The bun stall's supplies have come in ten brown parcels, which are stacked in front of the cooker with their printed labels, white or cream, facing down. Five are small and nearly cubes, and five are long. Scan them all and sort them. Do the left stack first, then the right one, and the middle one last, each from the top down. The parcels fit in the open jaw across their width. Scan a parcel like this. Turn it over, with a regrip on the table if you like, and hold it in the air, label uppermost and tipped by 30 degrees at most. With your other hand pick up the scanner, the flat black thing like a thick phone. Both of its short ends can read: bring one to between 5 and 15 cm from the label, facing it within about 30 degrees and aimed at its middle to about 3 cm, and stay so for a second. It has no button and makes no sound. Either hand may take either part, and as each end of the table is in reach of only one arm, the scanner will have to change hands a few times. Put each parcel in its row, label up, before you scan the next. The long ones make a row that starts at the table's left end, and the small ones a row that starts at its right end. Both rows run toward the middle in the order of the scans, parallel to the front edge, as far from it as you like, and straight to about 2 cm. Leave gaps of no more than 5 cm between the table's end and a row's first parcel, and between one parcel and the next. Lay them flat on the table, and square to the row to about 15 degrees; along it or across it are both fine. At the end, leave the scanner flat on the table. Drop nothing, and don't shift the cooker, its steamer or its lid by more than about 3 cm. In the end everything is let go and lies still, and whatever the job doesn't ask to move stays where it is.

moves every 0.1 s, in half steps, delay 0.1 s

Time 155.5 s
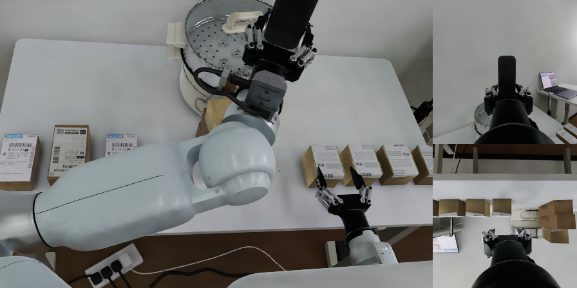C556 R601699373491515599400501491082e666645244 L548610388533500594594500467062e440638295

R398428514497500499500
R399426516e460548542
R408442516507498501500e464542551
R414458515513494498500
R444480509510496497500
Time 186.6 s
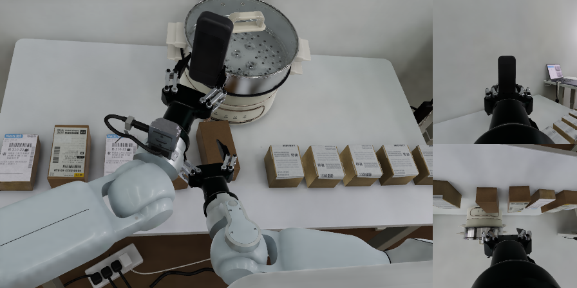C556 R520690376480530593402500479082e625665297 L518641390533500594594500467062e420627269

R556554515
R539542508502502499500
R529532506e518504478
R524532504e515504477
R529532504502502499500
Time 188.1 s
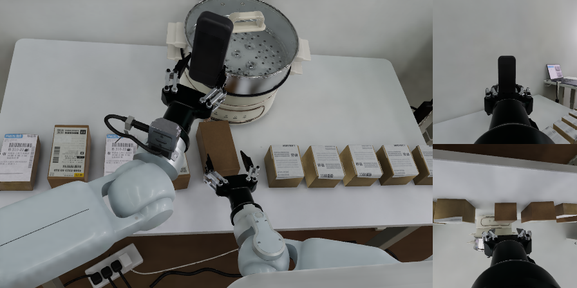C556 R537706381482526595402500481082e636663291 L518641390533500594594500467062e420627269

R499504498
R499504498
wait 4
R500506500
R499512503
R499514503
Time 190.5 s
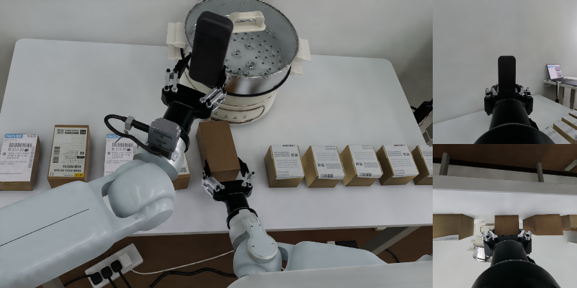C556 R537718384482526595402500481082e632665291 L518641390533500594594500467062e420627269

R495514503
R495514503
R496514502
R496508500
R496502500
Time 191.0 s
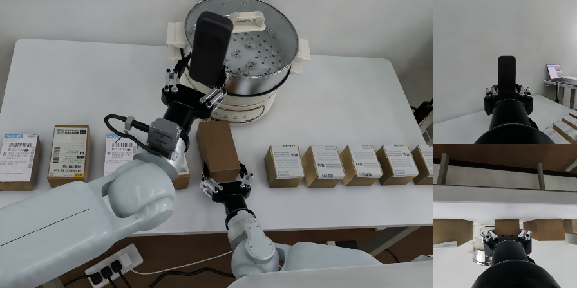C556 R537722385482526595402500481082e630666291 L518641390533500594594500467062e420627269

R496498500
hold
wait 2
R497500499500502500460 L525484501498500501490
R497500499500502500460 L550468502494500501490
R500500500500500500460 L572448501496502500490
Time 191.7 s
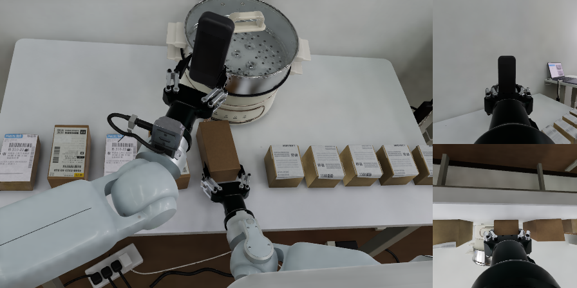C556 R536722385482526595402500481076e630666291 L519642391532502595595501468062e420628270

R502500499500500500460 L547458500
R506470499500498500460 L539472499497502499490
R508440498499498503460 L541482502
R509446505 L538476500
R523448502505496511490 L529482499498502501490
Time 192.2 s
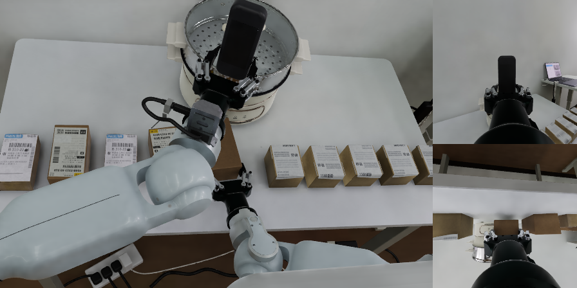C556 R536717383481527594402499480073e632665291 L531635391533506594595500467062e426632279

R538444495507490514490 L528488502
R550436493508488516490 L539476499497502499490
R541458498505494511490 L526486499
R539458497504494509490 L527486500
R536446491505490515490 L530492501498500501490
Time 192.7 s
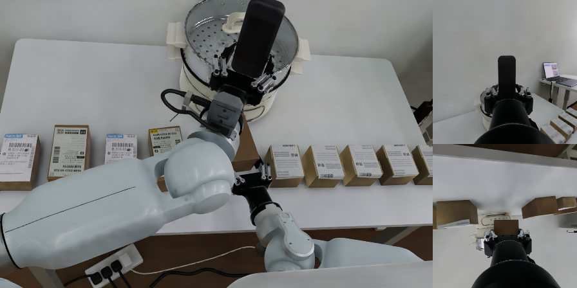C556 R543704382470520593405488472073e647657289 L538632391533509594594500467062e431635285

R547434493507490519490 L538494501
R539458497504494509490 L525494501
R539458497504494509490 L525498501498500501490
R537442493507490514490 L528496502496500502490
R548434494508488516490e558452463 L539494499
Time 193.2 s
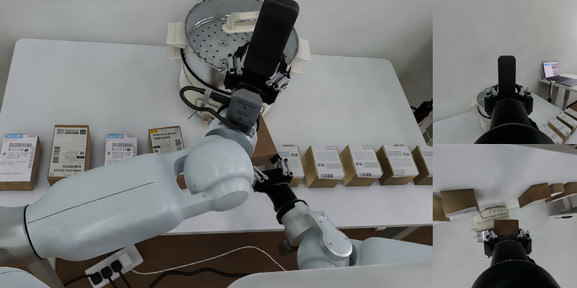C556 R550691380460511591410477463073e660648286 L545632391533512594594500467062e436638290

R539458497504494509490e538472464 L525494501498500501490
R542460495504496509490 L520500499
R534450488505490515490 L516500501
R539444494507490514490 L518502500
R537456498505494511490e530470465 L513500500498500501490
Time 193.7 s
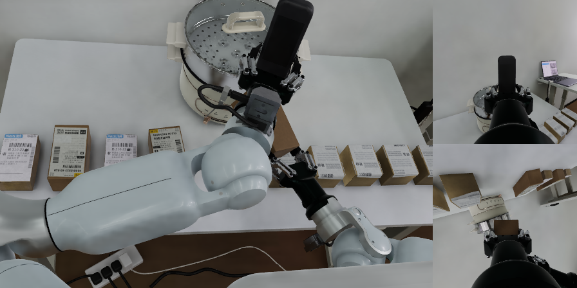C556 R557679377451501587417468454073e670639280 L550632391533513594594500467062e441640295

R522474500479498544490e514496460 L521500501
R513494498454500580490 L528500502498500501490
R505496497452500583490 L530502501
R503496501460500573490 L524502499498502501490
R501494502468500558490e485532450 L520502499
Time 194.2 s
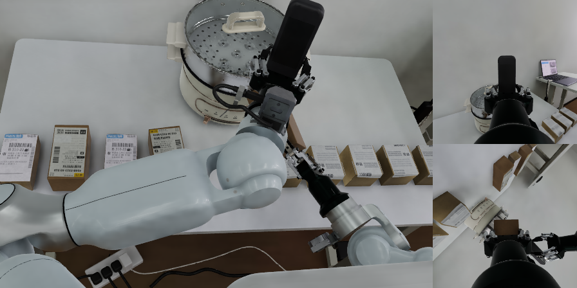C556 R561675377449500586444425466072e673637274 L555633392533515593594500467062e446642298

R501500502482500531490e484532448 L512500501
R506500499484504530490 L512500501498500501490
R501502497474502544490 L513500500
R500498500471500550490 L518498500
R504496503475500545490 L516500501
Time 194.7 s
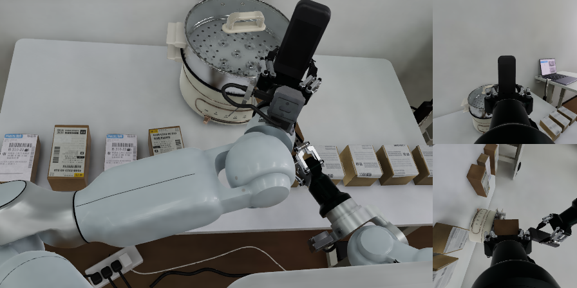C556 R561675377449499586484402490072e670643264 L558633392533517593594500467062e449643300

R504498503465500561490e482522467 L511500499
R501500502452500583490e477526462 L504498500
R504498503447502592490
R503498501447502592490
R504498503446502591490
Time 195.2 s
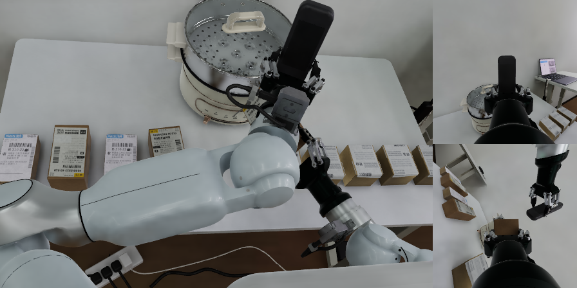C556 R561674377449498586550418528072e666648257 L560634392533517593594500467062e450643300

R500500500446500591490
R500496500449498592490
R500496500447498592490e491506491
R503500501469500551490e500500500
R497496499494500512490
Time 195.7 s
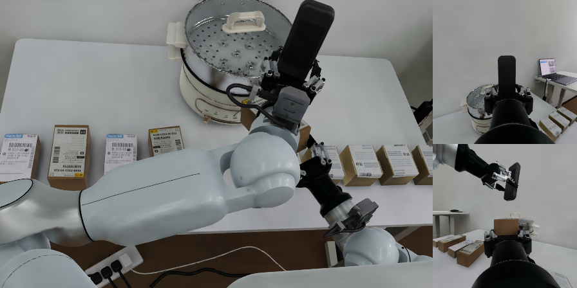C556 R562675377450499586586498550072e662651252 L560633392533517593594500467062e450643301

R496492500
R498494501
R498494501
R498494501
R498496501
R498496501
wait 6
R498504501e499502503
R495514507497506504490e492510511
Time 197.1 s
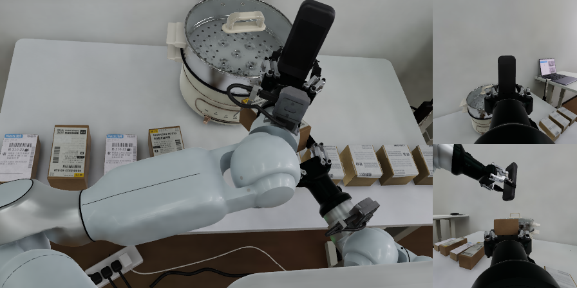C556 R561674377449498586586500551072e661652253 L560633392533517593594500467062e450643301

R487530515492512506490e480520523
R474544519489514510490e471530536
R464554522488518512490e460536550
R451562519486520511490e450540562
R435566514486518509490e442540573
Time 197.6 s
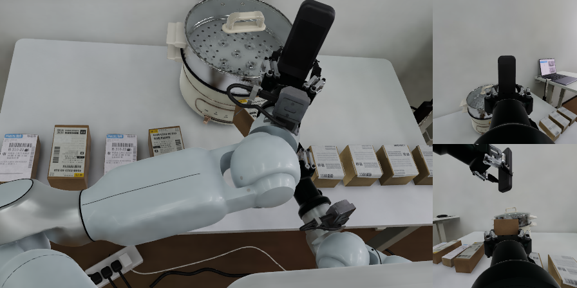C556 R557684381462502592592511538073e655657261 L560633392533517593594500467062e450643301

R425564510487516506490e436536584
R419564503487514502490e432528593
R420554501490514498490e428520599
R426546498495512494490e426512600
R435534498499510489490e428502599
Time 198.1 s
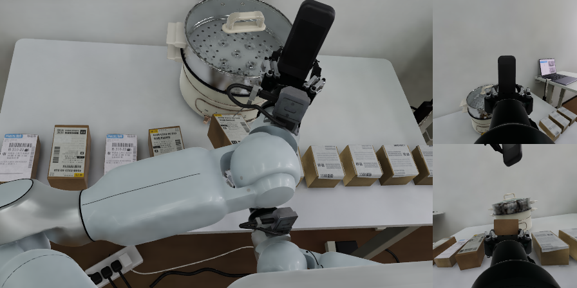C556 R542701382478513597597516520072e640664281 L560633392533517593594500467062e450643301

R449524500502508486490e433492595
R460512504506506486490e436486589
R473502509511506486490e444482576
R483496511511506486490e450482562
R490494512508504489490e463484547
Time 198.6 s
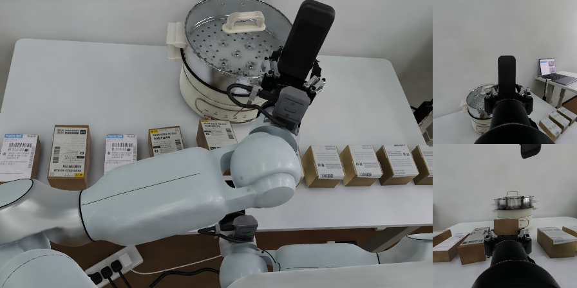C556 R534707381487512598599506512072e626663301 L560633392533517593594500467062e450643301

R494494510505502493490e478488528
R498498505e490496512
hold
hold
R504502503
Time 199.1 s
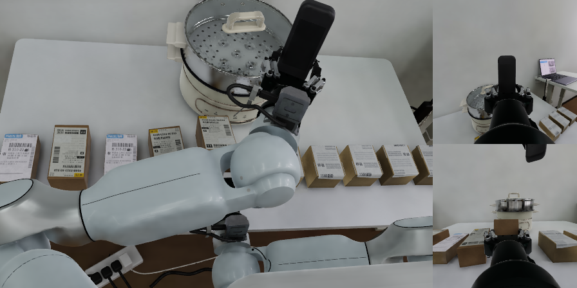C556 R533706382490509599599501510072e621660307 L560633392533517593594500467062e450643301

R503502501
hold
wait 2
R502524499
R500548500
R500554491500500500514e488532452
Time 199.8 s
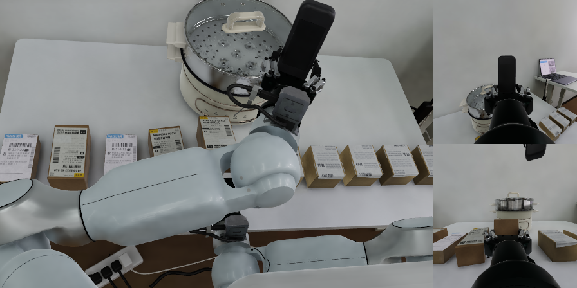C556 R533708383491508599600500509072e620661306 L560633392533517593594500467062e450643301

R497546486e492534442
R504534485
R505530487497502499494
R501526488498500501492e497520457
R501528488498500501494e497524448
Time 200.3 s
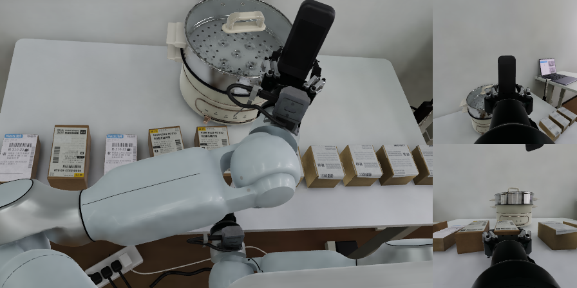C556 R533716381490508599600500510079e617666298 L560633392533517593594500467062e450643301

R507526488
R506530486
R507532483
R507534483e498516459
R507536483e497518453
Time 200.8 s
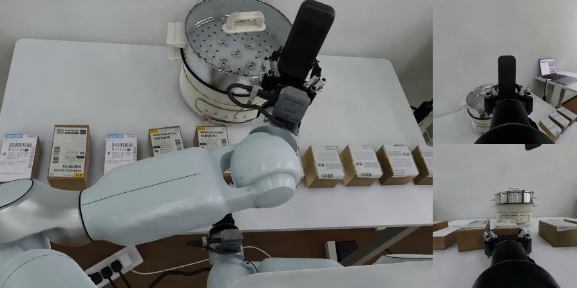C556 R533718381490506599600501510077e616669293 L560633392533517593594500467062e450643301

R508540480495502498500
R508538480494500496500
R506532481494500496500
R508526485495500498500e502506481
R506524486
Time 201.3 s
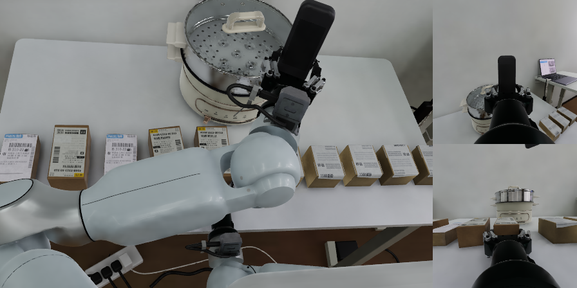C556 R533720380490506599600501510077e615671287 L560633392533517593594500467062e450643301

R507522488
R506520490
R506518490
R506518490
R507516492
R507516492
R505516493
R505516493496500497507 L478514486495506507490
R505514493496500497507 L454526473489514514490
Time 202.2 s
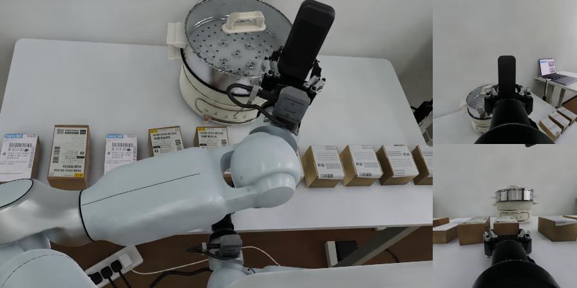C556 R533722379490507599599501510078e616671286 L559634391534518592594500466062e449642300

R506510495 L436526469488516517490
L460508482494510510490
R500472500e510502484 L464514480495510507490
R500450496e523500482 L457528472490514512490
R502442490 L438536472488514517490e427424455
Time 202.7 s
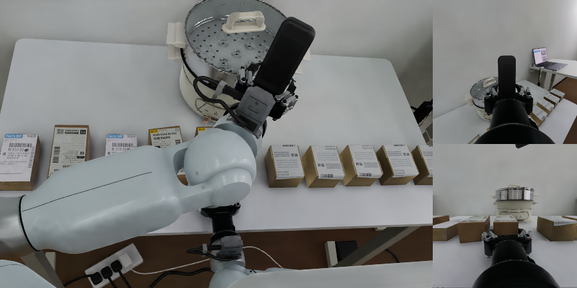C556 R533721378490509599599499510083e617672284 L549641385542530585588507454062e433633291

R504464494 L464514482494510510490e454440478
R504454498 L464518484494510510490
R504438498 L462534472490516512490
R501420497e525496488 L440544473488514517490
R503448501e515500484 L465526483494508510490
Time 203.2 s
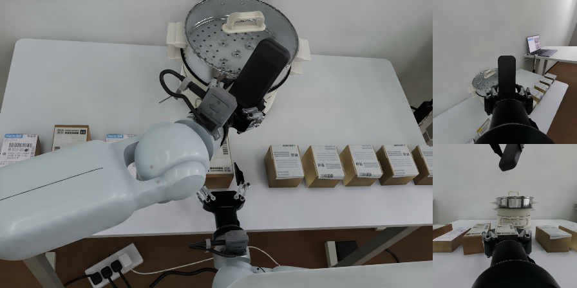C556 R533708376490509599599499510083e623671283 L537650379548543576581512442062e421619281

R507454497 L467526487494508510490e478458477
R508444494 L462542476488514512490e474448470
R508424498 L443550479488514517490
R507450501 L463530489494508510490
R520456504e519498480 L465532488494508510490
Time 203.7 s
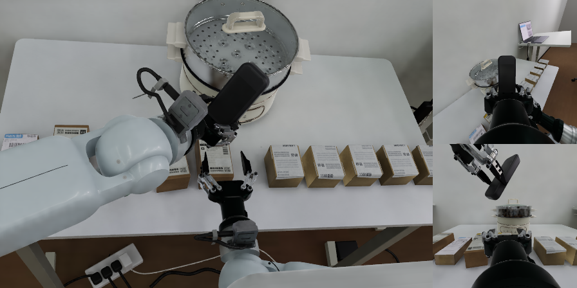C556 R534694375490509599599500510083e628670281 L528659373551554567572516433062e415609274

R535452503e532494474 L461544479489514514490
R543444501 L446556480487514515490
R530464501 L464532491493508508490
R536464505 L463536487492508511490e494474492
R549460505e545484483 L459544480489514514490e494470492
